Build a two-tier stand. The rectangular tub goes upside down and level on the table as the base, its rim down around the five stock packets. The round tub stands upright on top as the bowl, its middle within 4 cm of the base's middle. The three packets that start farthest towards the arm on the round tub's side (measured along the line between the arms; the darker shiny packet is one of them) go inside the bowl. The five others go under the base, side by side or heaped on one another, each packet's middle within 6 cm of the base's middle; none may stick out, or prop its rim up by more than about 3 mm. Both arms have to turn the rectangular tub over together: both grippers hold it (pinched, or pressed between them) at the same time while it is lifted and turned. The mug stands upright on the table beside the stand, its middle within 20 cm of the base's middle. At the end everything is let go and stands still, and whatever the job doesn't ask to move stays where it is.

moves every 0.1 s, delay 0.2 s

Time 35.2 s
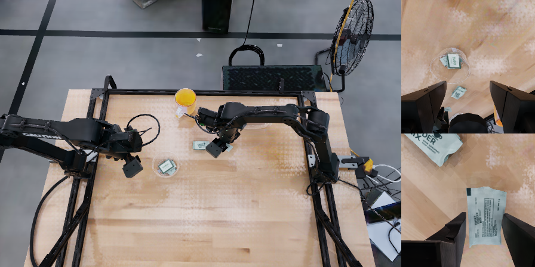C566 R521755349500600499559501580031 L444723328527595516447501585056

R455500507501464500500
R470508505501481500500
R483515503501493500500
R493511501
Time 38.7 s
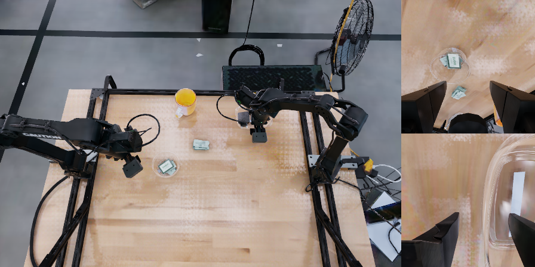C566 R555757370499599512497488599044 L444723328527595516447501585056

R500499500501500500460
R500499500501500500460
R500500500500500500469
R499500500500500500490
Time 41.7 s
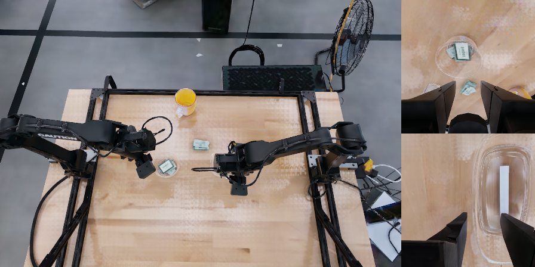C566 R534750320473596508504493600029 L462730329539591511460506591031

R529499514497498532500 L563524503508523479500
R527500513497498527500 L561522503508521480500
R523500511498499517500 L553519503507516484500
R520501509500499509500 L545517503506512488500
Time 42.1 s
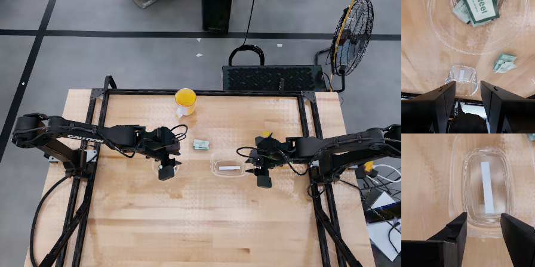C566 R544749325437577503504499600029 L484739330562579501490506599031

R510499505500500503500 L535514502504506494500
R504501502 L529511502502502498500
L516505501
L505501500
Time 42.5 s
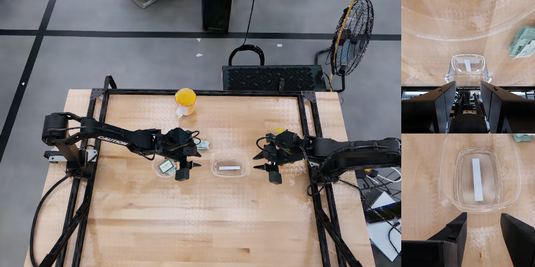C566 R550750328428569502503500600029 L501746330572569496505500600030

hold
hold
R500510499 L505512499
R501522498 L510525498
R495523499 L513525499
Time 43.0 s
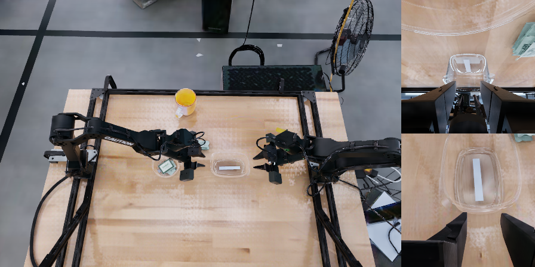C566 R550750328428570502503500600029 L504748330572569496505500600030

R489517500 L514516499
R488508501 L513507499
R491504501 L510503501
R494502501 L507500501
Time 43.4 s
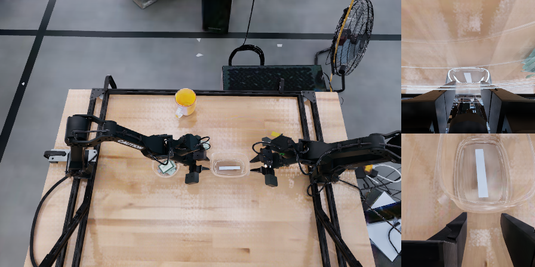C566 R547757328428569501502501600029 L509756330572570496505500600030

R495500500 L504501500
R497499500 L503499500
R497498500 L502498500
R497497501 L502497500
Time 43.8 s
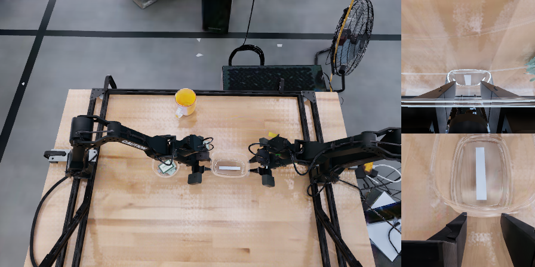C566 R546759328429571501503501600030 L510757330571570496505500600030

R498498501 L502498500
R498498500 L503497500
R498497500 L502497500
R498498501 L503497500
R498498501 L502498500
R498498501 L503497500
R498497500 L502498500
R498487500500499502500 L502487501499500498500
R498476501499499502500 L502476500497500497500
R496465503493499506500 L501464502492500494500
R494459504487500509500 L499459504487500491500
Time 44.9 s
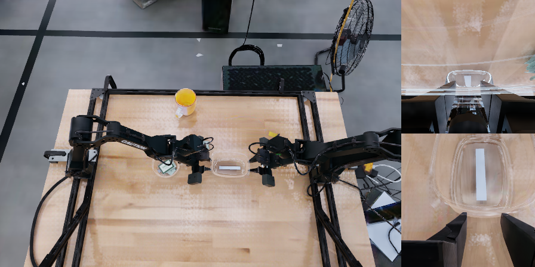C566 R546756328429570501503501600030 L510755330571570496505501600030

R491463506484501511500 L496463506483499489500
R489469508483501511500 L494469508482499489500
R488474510483502511500 L491474509482498489500
R487474511483502511500 L490474511483498489500
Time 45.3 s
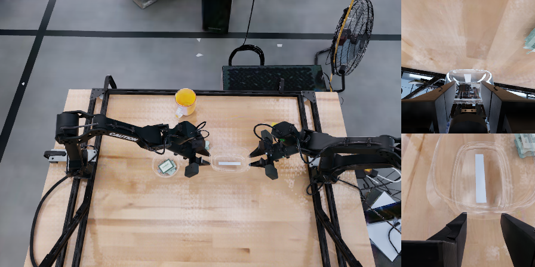C566 R544744329422562490503520598030 L508743331577561484504521598030

R485477512484503511500 L488476513483497489500
R484477513484504511500 L486477514483497489500
R487482511486503509500 L488483512486496491500
R489486510489503507500 L491486510489497493500
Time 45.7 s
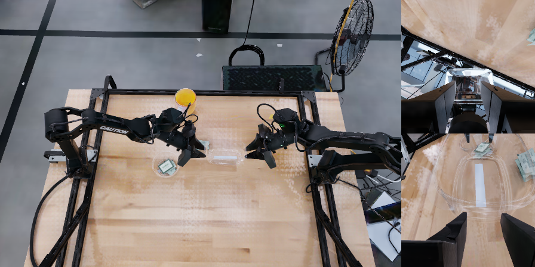C566 R539735333414546480503544590030 L504734336585545474504544590030

R490489509491502506500 L491489509490497494500
R492490507493502505500 L493490508492498495500
R491491507492503504500 L493491508492497496500
R490493508491503504500 L491492509491497496500
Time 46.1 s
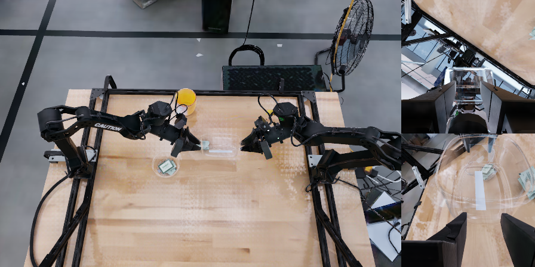C566 R534730337409535478503558582030 L499729339590533472504558581030

R489491510490503505500 L490492509490496495500
R491491508492502505500 L493493507492497496500
R490493507492503504500 L493494507492497496500
R488493508491504505500 L492494509491496496500
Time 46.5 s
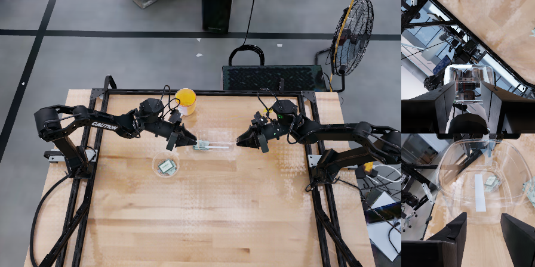C566 R530726340406526478502569572030 L496726343594523473503569572030

R488492509490504505500 L491493510489496495500
R492493507493503504500 L493494507492497497500
R492494507492504504500 L492495508492496497500
R490494508490505504500 L490496508490495497500
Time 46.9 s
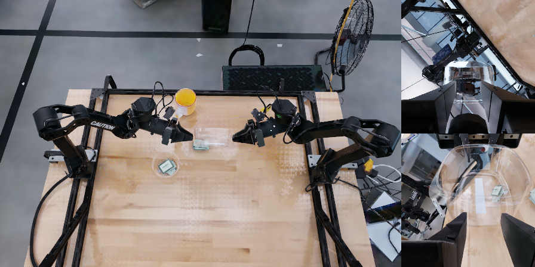C566 R527725343404519480502577564030 L493724346595516475504577563030

R489495509488505504500 L489496510488494496500
R492496506494503503500 L495498506493497497500
R492497505494503503500 L496498506493497498500
R491497507491504503500 L494498506491496498500
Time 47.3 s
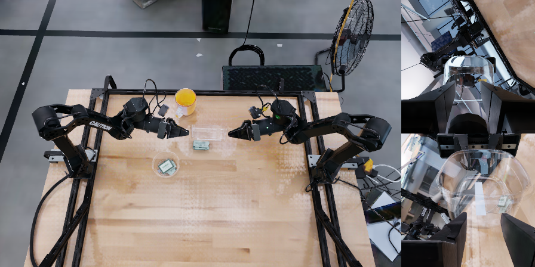C566 R523723346402512484502585553030 L489723349598509480503585553030

R490496507489505504500 L493498507489495497500
R493496506493504503500 L495498505493496498500
R494497505493504503500 L495498505492496498500
R494497505491505503500 L494498505491495498500
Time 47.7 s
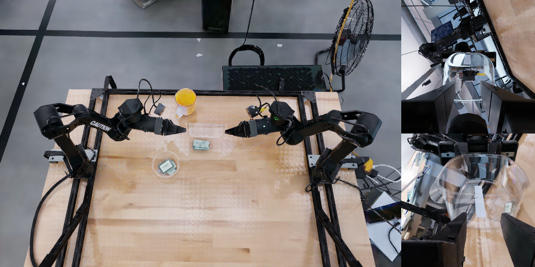C566 R520722348401507488502591542030 L487722351599504485503590543030

R493497506490505503500 L494499505490495498500
R494498505493504502500 L496500504492496498500
R494499504492505502500 L497501504491495499500
R494498504490506502500 L497501504489494499500
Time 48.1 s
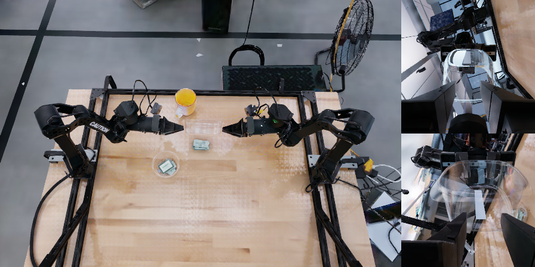C566 R518722350400503494501595531030 L484722353600501491502595532030

R495498505489506502500 L497500504489494498500
R497498503493504501500 L498500501492497499500
R497499502490505502500 L499499501490495499500
R497498502485508502500 L499500501485492499500
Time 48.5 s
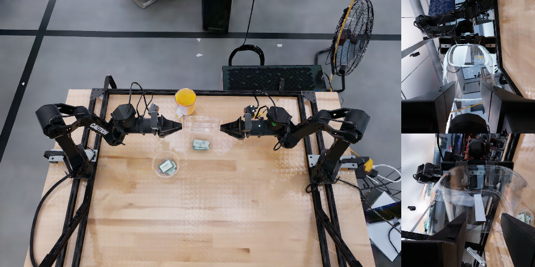C566 R516721352400501501502598519030 L483722355600498500502598519030

R497498501482509502500 L500500500481491499500
R498499501482509501500 L501500501481491500500
R499499500482509500500 L501499500482491501500
R499498499482509500500 L501499500482490501500
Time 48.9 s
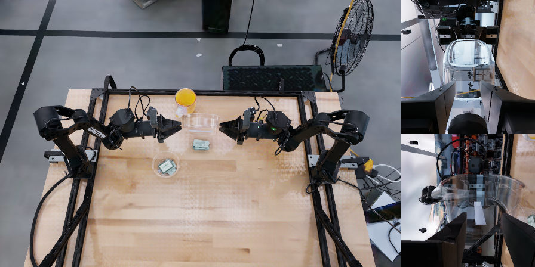C566 R516721353401501513501600499030 L482722355599499511501600499030

R499498499482509500500 L501499500482490502500
R499498500482509499500 L501498499482491502500
R499498500482509498500 L502499499482492503500
R499498500482509497500 L502499499481492504500
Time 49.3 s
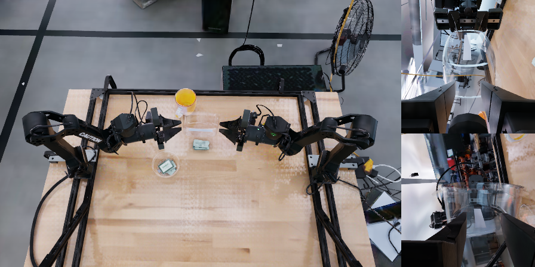C566 R515721353404507525500597474030 L482723355596507526500597475030

R498498500482509497500 L502498499481492504500
R498497500482509497500 L502498498482492505500
R499497500482508496500 L502498498482493505500
R498497499482507495500 L502498498482493506500
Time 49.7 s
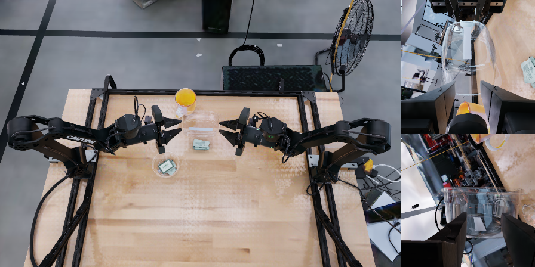C566 R515721354408519535500587451030 L482723356591521535499587451030

R498498499482507495500 L502498497482493506500
R498498499482507495500 L502497497482494506500
R498498498482506494500 L502497498482495507500
R498497499482505494500 L502497498482495507500
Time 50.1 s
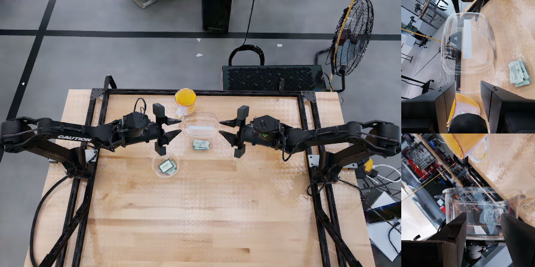C566 R515722354416538539499571429030 L482723355583541539498570429030

R499497498482505494500 L502497497482495508500
R498497499482505493500 L503498497482496508500
R498498499482504492500 L503498497483497508500
R498498498481503492500 L502498498483497509500
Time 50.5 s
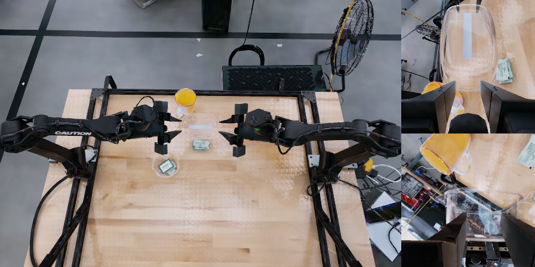C566 R515721354423553535498554416030 L482723354574557534498553415030

R498498498482503492500 L503497498482497509500
R498498499482503492500 L503498497482498509500
R498498499482502492500 L502498497482499509500
R498498498482501492500 L502498498482499510500
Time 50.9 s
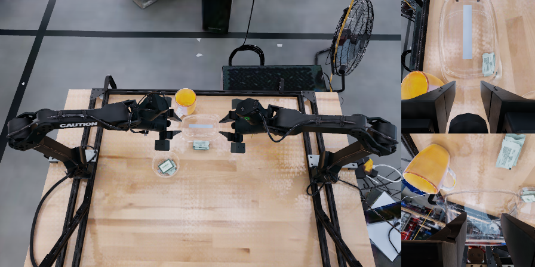C566 R515722353434572522498527404030 L482723354562576520497528404030

R498498498482500492500 L503498498482500510500
R498498499482500491500 L503498498483501510500
R498498498489500495500 L503497498490500505500
R498499499497500499500 L503497499497500501500
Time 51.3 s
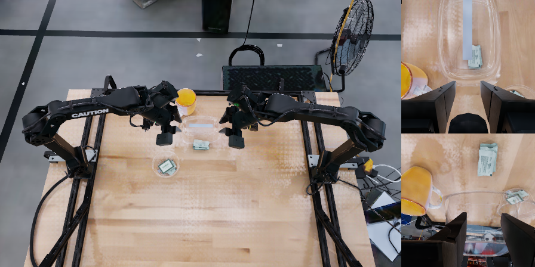C566 R516722353442582506498506400030 L481722353550586504497506400030

R497499500 L503499499
R497498501 L503498500
R497498500 L503498500
R498498500 L503498499
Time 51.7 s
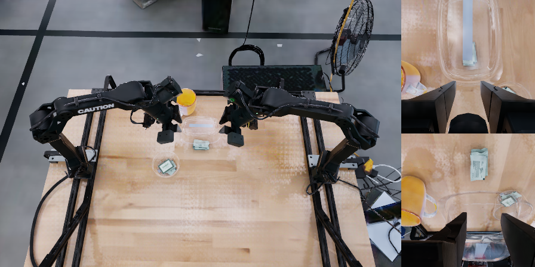C566 R516722353446584501497499400030 L481722353547588499497500400030

R498498500 L503498499
R498498500 L502498500
R497498499 L503498500
R497498500 L503497499
R497498500 L503497499
R498498499 L503497500
R498505500 L503505500
R497511500 L504512499
R497524500 L504524500
R497533500 L504532500
R497540500 L505539499
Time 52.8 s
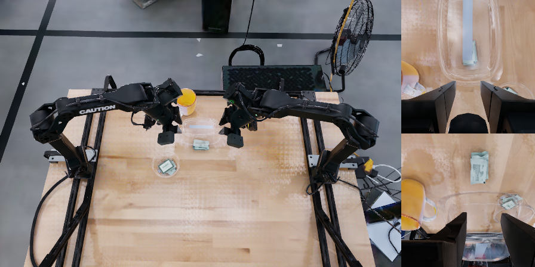C566 R516726353446584501497499400030 L482726353547588499497500400030

R497540500 L506540499
R497537500 L505537499
R496533500 L505532500
R496525500 L504525500
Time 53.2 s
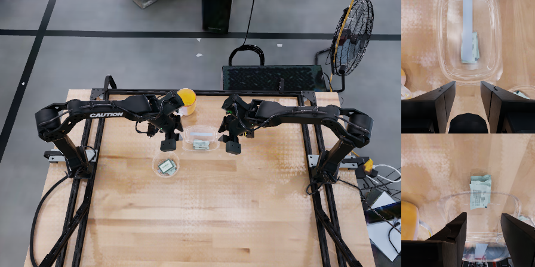C566 R516744353446584501497499400030 L482744353546589499497500400030

R497520501 L504519499
R496513500 L504513500
R497510501 L504510500
R497505500 L504504500
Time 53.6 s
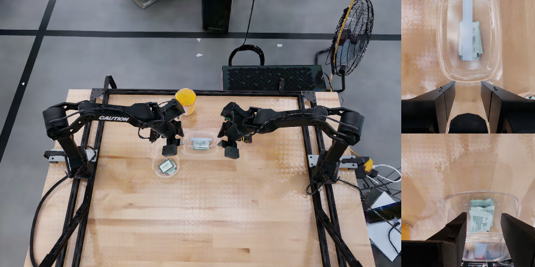C566 R516753353446584501497499400030 L482753352546589499497500400030

R499503500 L502503500
R502500500 L499499500
R506499501 L494499500
R505499501 L496498500
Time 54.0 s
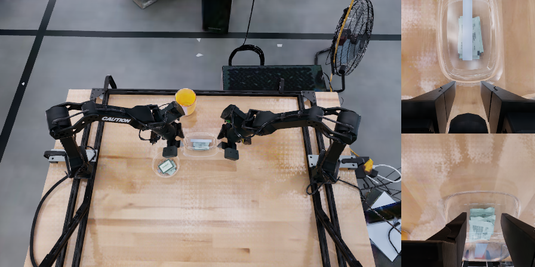C566 R516755352445584501497499400030 L482756352547588499497500400030

R502499500 L498500500
hold
hold
hold
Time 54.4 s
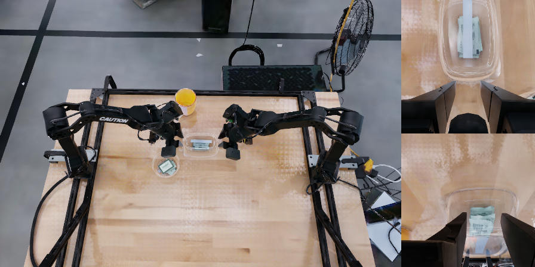C566 R517755352444583501498499400030 L481755352549587498497500400030

hold
R509492499500500500526 L491486500504508502512
R517484498500500500526 L481472500509515504512
R523476496500500500515 L476472490516528508508
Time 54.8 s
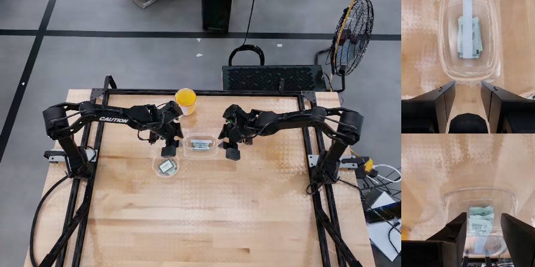C566 R517754352444583501498499400035 L481754352549587498495501400032

R524471493 L475480480520537511500
R521470492 L476490474520543511500
R518472492 L475497474519543511500
R515477493 L475500473517543512500
